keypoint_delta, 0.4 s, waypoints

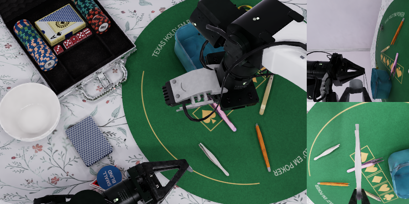R 162 753 305, -4 100 -3, -23 2 97, 6. L 84 741 172, 86 0 50, 0 100 0, 17. Camera 879, 5 93 36, 100 -5 0

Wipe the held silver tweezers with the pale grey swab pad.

R494508538489501510509501501 L500500501500496498500505498
